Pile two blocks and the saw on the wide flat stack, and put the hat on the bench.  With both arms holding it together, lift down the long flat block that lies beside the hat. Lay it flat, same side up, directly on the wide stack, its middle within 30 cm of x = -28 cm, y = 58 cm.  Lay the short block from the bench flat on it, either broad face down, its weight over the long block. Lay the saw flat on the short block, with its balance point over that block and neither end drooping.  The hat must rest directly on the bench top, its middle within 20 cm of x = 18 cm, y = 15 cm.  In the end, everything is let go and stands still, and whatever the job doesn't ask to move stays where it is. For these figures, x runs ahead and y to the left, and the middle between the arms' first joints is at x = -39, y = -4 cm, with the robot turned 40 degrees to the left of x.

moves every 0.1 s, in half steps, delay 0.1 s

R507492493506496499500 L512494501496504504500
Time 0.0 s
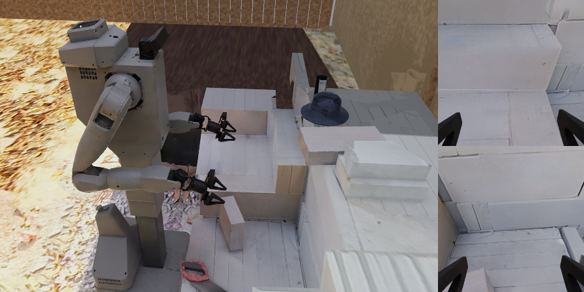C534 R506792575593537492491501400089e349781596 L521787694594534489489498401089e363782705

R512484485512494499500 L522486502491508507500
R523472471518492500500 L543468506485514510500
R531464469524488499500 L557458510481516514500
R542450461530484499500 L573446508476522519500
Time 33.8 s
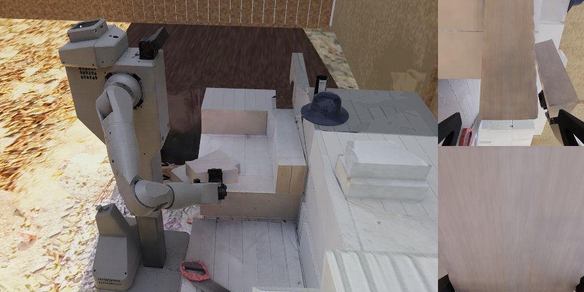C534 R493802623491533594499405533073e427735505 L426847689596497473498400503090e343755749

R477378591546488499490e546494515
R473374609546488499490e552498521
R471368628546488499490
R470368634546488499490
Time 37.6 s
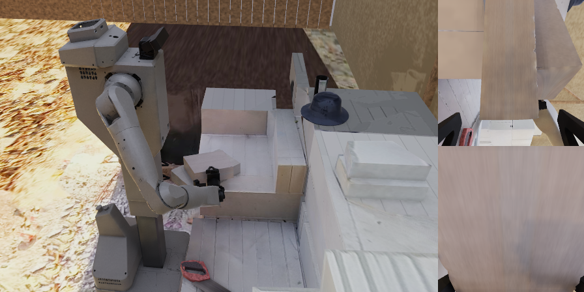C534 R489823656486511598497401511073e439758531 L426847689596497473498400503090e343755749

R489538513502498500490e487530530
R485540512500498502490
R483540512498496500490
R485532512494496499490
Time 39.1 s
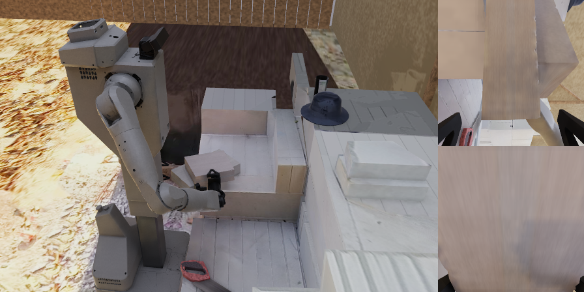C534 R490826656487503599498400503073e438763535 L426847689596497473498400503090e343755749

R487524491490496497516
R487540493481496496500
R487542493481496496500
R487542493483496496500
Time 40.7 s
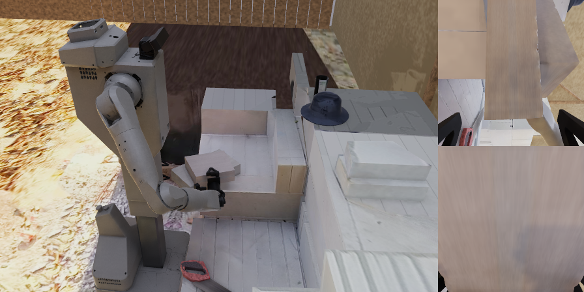C534 R489826656485503599498400503091e439762535 L426847689596497473498400503090e343755749

hold
R504500479
R506498461
R511498434
R517498416
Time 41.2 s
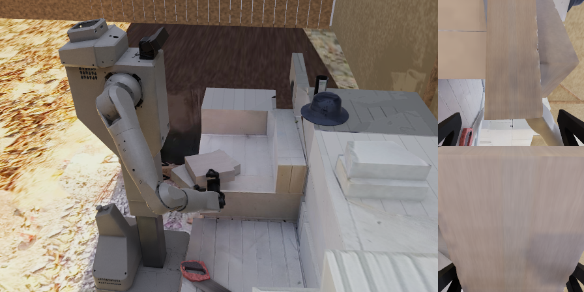C534 R488827652484503599498400503091e438761533 L426847689596497473498400503090e343755749

R517492412498506500500
R511488412496508504500
R489478431495516511494
R473468455496522517494e431474437
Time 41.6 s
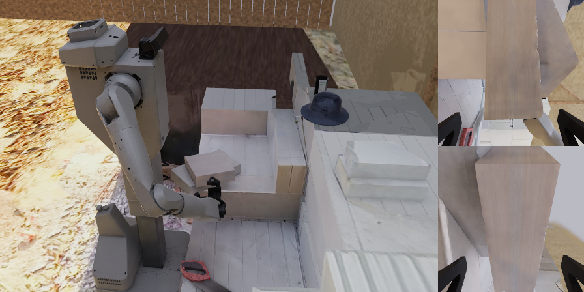C534 R490826636489506599500400506089e433756524 L426847689596497473498400503090e343755749

R448460463496530523492e408468429
R430464461493536531495
R421464454494542535492
R428458449496544535494e396436426
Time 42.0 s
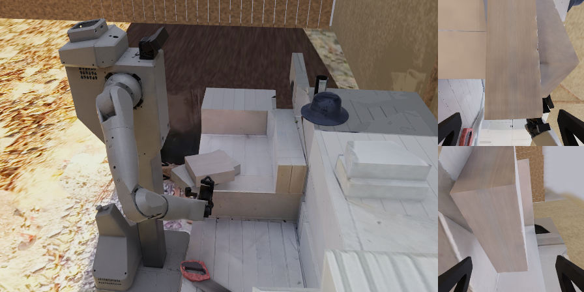C534 R483819629509509599518402508079e419749512 L426847689596497473498400503090e343755749

R454468463496530523500e430454451
R456476462499532524495e436454461
R460478460499540528495
R457482454503544532494
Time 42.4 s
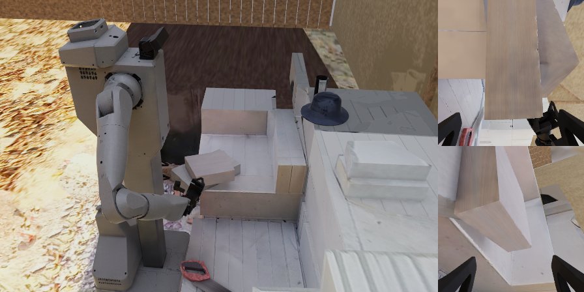C534 R475813622532515593537407502071e404740502 L426847689596497473498400503090e343755749

R455496450506544534500
R467506451509544531500
R475510454513544529500
R487518455515544529500
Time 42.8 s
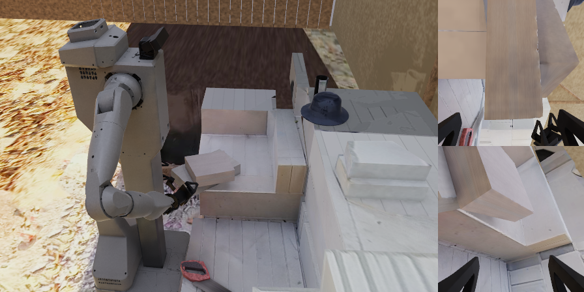C534 R468813612557521580554418483067e394732497 L426847689596497473498400503090e343755749

R493526456517544526500
R498532458519544524500
R502536458521544524500
R504538461521544524500
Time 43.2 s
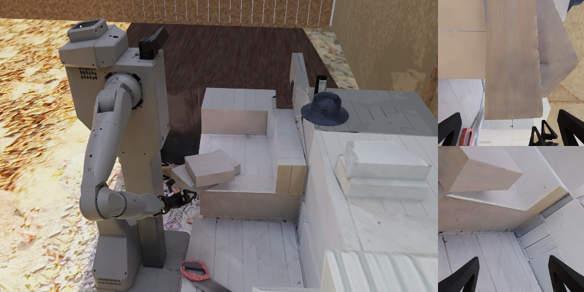C534 R467818602576524561558433454067e388732497 L426847689596497473498400503090e343755749

R504538461521544524500e470526517
R504536463521544524500e468526517
R500540458523550528500
R490546461523546528500
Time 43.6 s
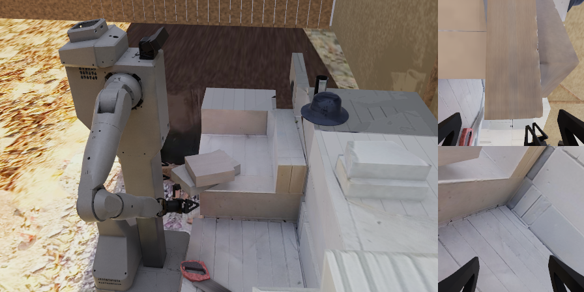C534 R471824593588530538548450428067e384737500 L426847689596497473498400503090e343755749

R494542464523544524500
R501546456521544524500
R499552456519544524500e468528523
R487566451519544526500e461530526
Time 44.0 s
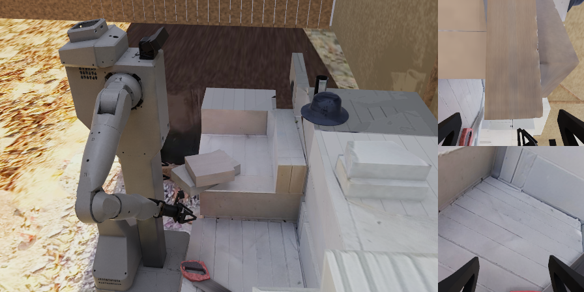C534 R470834584589543515530470409067e381741503 L426847689596497473498400503090e343755749

R468588445521548532500e459532528
R450608447520544536500
R450608449520540534500
R469604455517534526500
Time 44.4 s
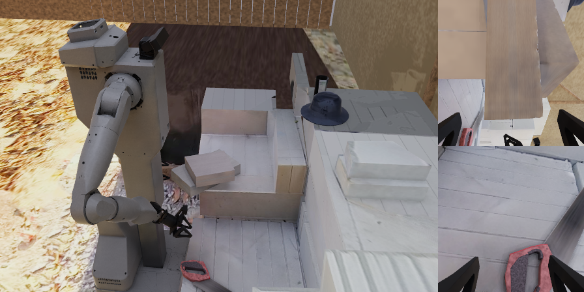C534 R464851572579561495503487401066e375747508 L426847689596497473498400503090e343755749

R487600457512530521500e478544541
R505588473507518513500e483550546
R505582491505510510500
R502562504503504508500
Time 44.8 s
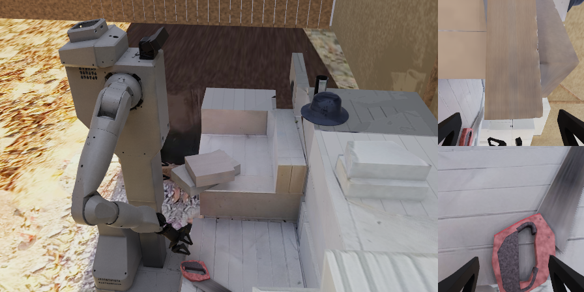C534 R464869563569571487487494401066e373754514 L426847689596497473498400503090e343755749

R512538503
R518512502
R516500500
R508498499
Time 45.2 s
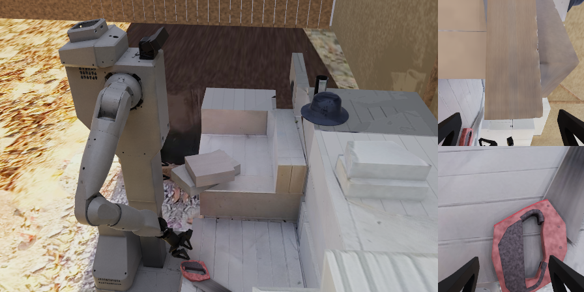C534 R464877563567573486486494401066e374758518 L426847689596497473498400503090e343755749

R506498501
R506498501
hold
hold
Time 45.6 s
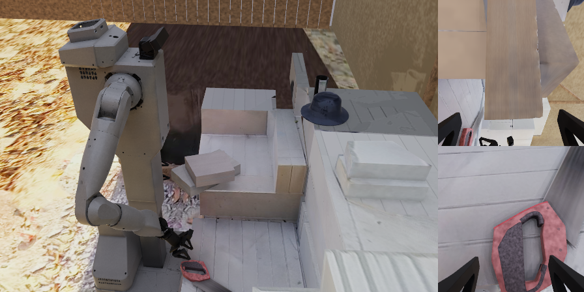C534 R465877563567573486486494401066e374759518 L426847689596497473498400503090e343755749

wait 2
R504510500
R508522501
R512534503500498498500
R517538506
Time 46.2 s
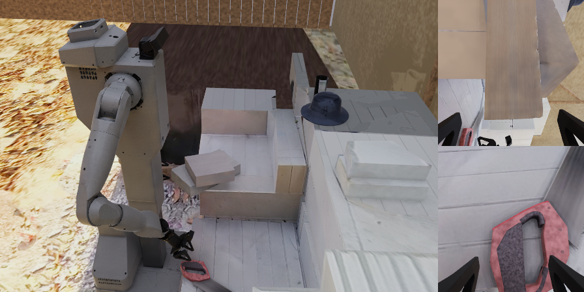C534 R466880563567573486486494401066e375761521 L426847689596497473498400503090e343755749

R519540504
R521540504
R522540502
R524540499
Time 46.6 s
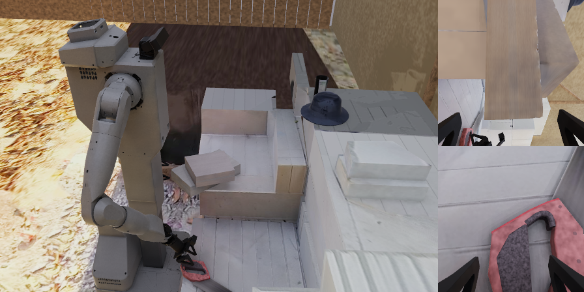C534 R469888563567573486486494401066e378766525 L426847689596497473498400503090e343755749

R522540500
R522538500
R518532500
R516526500e505520530
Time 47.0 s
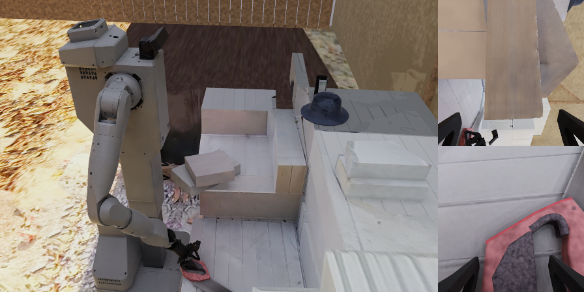C534 R473896562567573486486494401066e381771531 L426847689596497473498400503090e343755749

R508514501e498512518
R500506502
R488506505500498502460
R492504501500498500460
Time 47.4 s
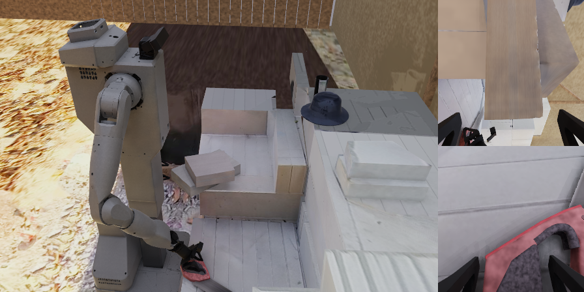C534 R476898562568572486486495401059e382773534 L426847689596497473498400503090e343755749

R492502499500498500460
R492502499500500500460
R494504501500500502460
R494504501500500502460
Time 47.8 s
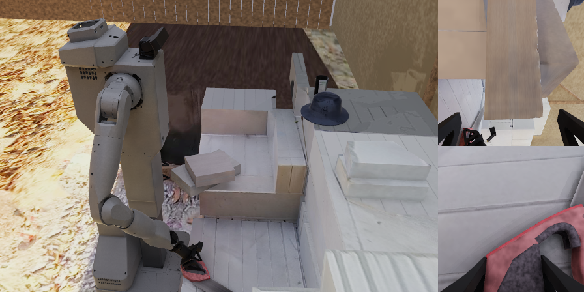C534 R476898562568572487486495401049e382773534 L426847689596497473498400503090e343755749

R496502498
R496502498
R496502500
R496502500
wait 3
R498482500
R498462500
R500430498
R514400497500500496490
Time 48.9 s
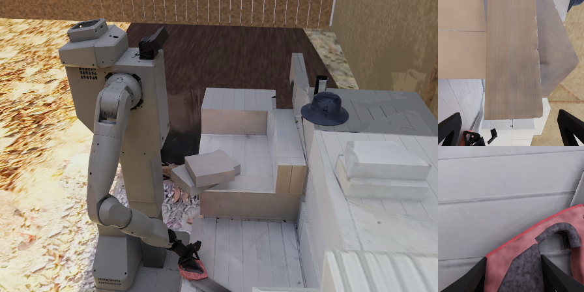C534 R472895563566574488487495401049e380770531 L426847689596497473498400503090e343755749

R520380500499494492490
R526372499497492492490
R513370509497484492490e477436438
R504368520499480492490e476432440
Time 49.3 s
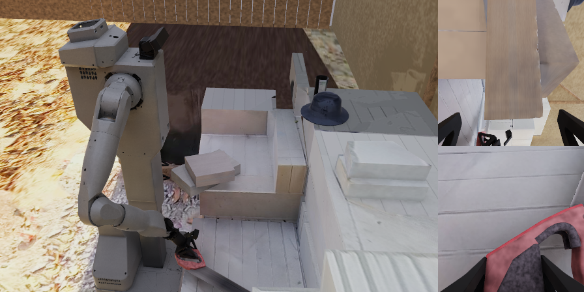C534 R471875565566575491492495400049e376759519 L426847689596497473498400503090e343755749

R488372535499472494490
R479376544500466498490
R484372544499464494490
R492370541499466492490
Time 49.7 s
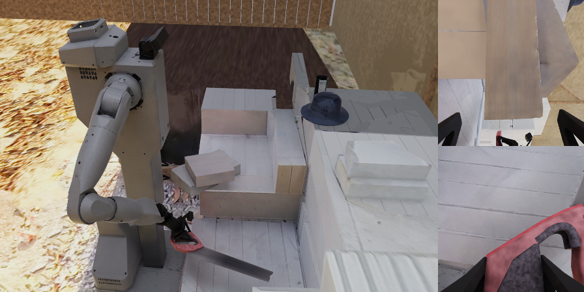C534 R463854574565576506513496401049e373745507 L426847689596497473498400503090e343755749

R494372541499466492490
R489376545499464494490
R489382551499462494490e508430463
R493386553501464492490e509438471
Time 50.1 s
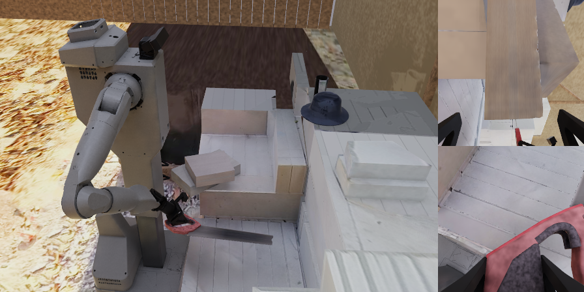C534 R457832583561576522538496407049e375729498 L426847689596497473498400503090e343755749

R498396561501466492490
R497404569501464494490
R510412575501464494490
R522412580503464490490
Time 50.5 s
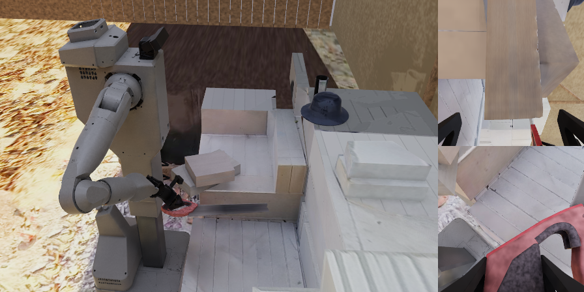C534 R451815597551577539563498422049e377722494 L426847689596497473498400503090e343755749

R531424581503466490490
R531432589503466492490
R536440597505466491490
R543442600507466489490
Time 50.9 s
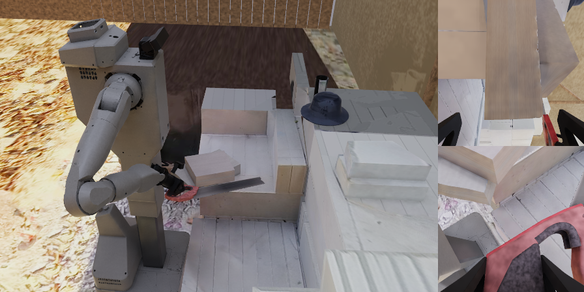C534 R451808610540578549579499438049e380727496 L426847689596497473498400503090e343755749

R549450601507468489490
R553456603507468489490
R557464605505470489490
R561468604505470489490e585592565
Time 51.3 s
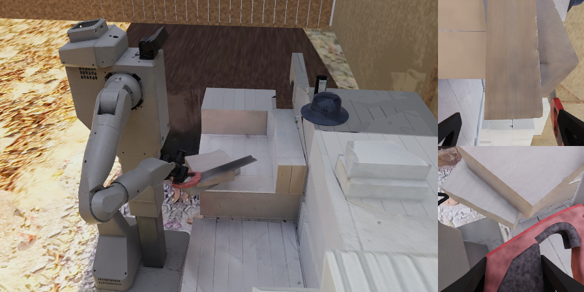C534 R454804629525577559591501460049e388743504 L426847689596497473498400503090e343755749

R562468610507468489490
R562468614507466491490
R560472614505464491490e631558577
R565472618505462489490e641548582
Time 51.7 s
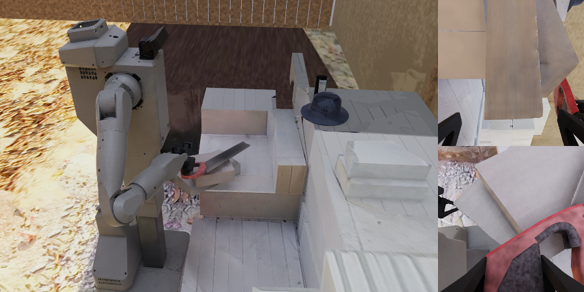C534 R459804648509577564598504482049e406758517 L426847689596497473498400503090e343755749

R562484610505466489490e631538579
R559498602505470489490e619530576
R548518577507478489490e581522560
R539530550507488491490
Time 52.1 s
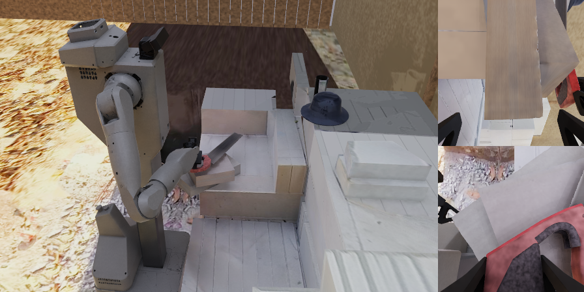C534 R465808663498576565600503499049e421764527 L426847689596497473498400503090e343755749

R526532519503498494490
R517530508
R513512511505498493490
R511512511505498493490
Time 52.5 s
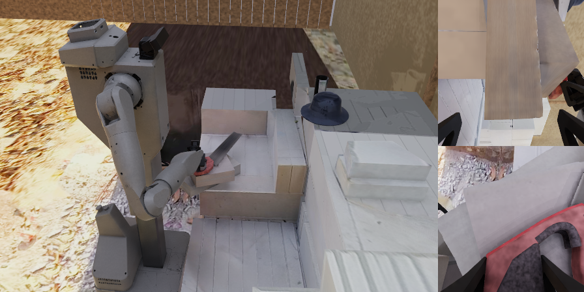C534 R467815666497575566600501503049e425766531 L426847689596497473498400503090e343755749

R511508507
R511504507
R511504505
R511502505
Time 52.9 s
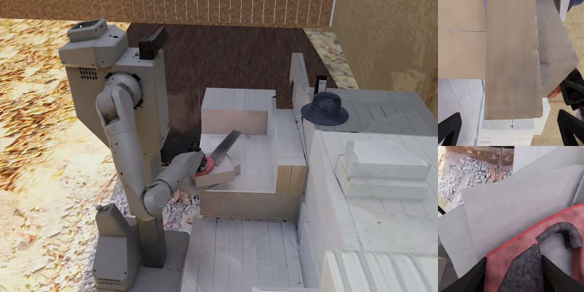C534 R468816666497574567600501504049e425766531 L426847689596497473498400503090e343755749

R511504505
R511504505
R511504505
R511504505
R508496501500502496515
R506490495500502496515
R506490495500502496514
R508490497
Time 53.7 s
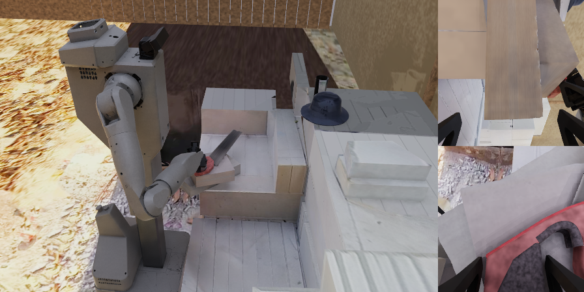C534 R467816666498575566600501503062e424766531 L426847689596497473498400503090e343755749

R511474493
R511458487
R511436475
R517424466
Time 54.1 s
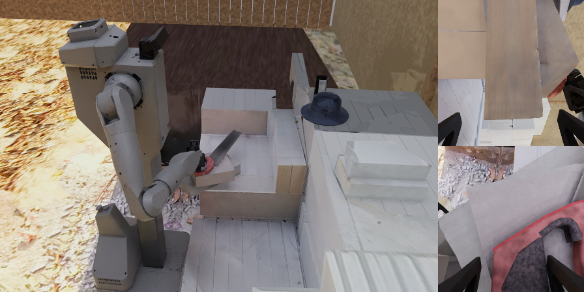C534 R466813664498575566600501502063e424765529 L426847689596497473498400503090e343755749

R525416465501500494500
R529416469501500490500
R550418483498502482496
R568418493497504474500
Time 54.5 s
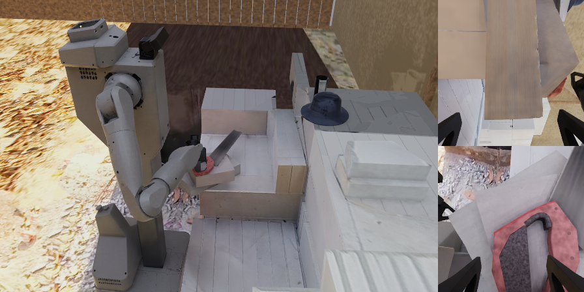C534 R469799658500575566600498502062e426759523 L426847689596497473498400503090e343755749

R597414508496506462491
R612410516495508456493
R623408523495508452492
R625408525495508452495
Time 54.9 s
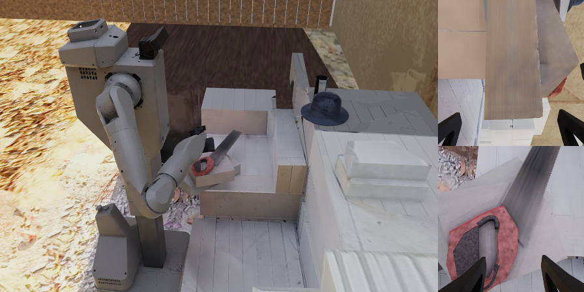C534 R487786658520576562597476498052e435756525 L426847689596497473498400503090e343755749

R627412525493510450493
R629418523493510450500
R627424523493508450495
R631426522493510448500
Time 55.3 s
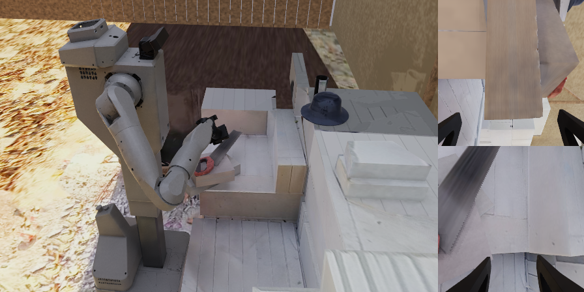C534 R511772662548568555584446494043e448753531 L426847689596497473498400503090e343755749

R633430524492510447500
R631432524492510447500
R631436524490510447500
R631438526490508447500
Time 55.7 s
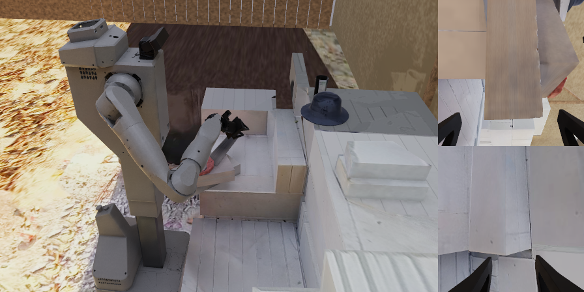C534 R540761665577547544555417494041e460750541 L426847689596497473498400503090e343755749

R632444528493508448500e539506564
R633446526493508448500e530516571
R628460527493508452500
R622474529493508456500
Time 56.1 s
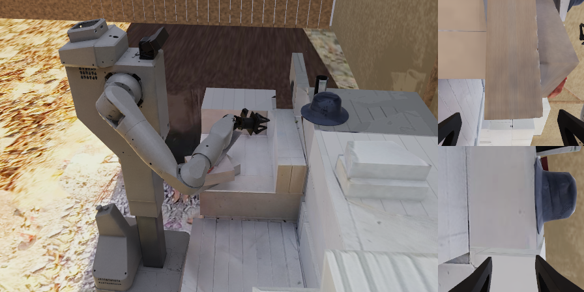C534 R567753668591519536522402497041e467750553 L426847689596497473498400503090e343755749

R616472528494506464500
R608466529495504472500
R593462528498502480500e528498575
R578464530501500488500e522500572
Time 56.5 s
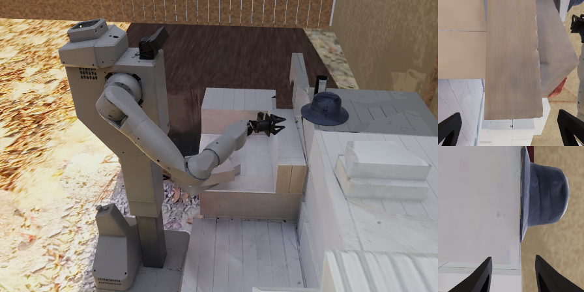C534 R588752672595503532502400502041e473751565 L426847689596497473498400503090e343755749

R549478527
R529492527
R516484516
R509478507
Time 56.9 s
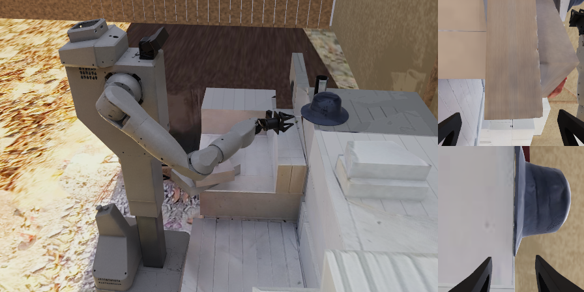C534 R595752675595503532502400502041e475751573 L426847689596497473498400503090e343755749

R504472504
R505472506
R504480504
R500488502
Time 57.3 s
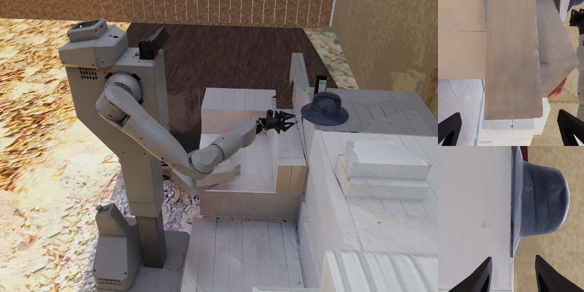C534 R596750675595501532501400501041e475750574 L426847689596497473498400503090e343755749

R498496502
hold
hold
R508500503
R519502506
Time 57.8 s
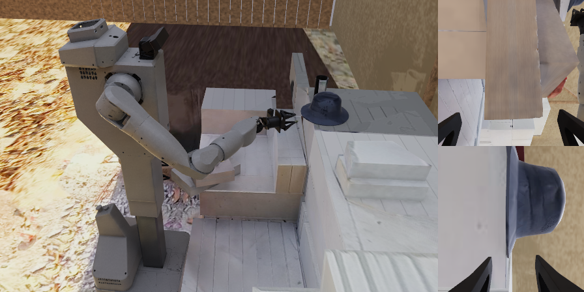C534 R596749675595501532501400501041e476750575 L426847689596497473498400503090e343755749

R529502511
R539500510
R541498510
R541498512
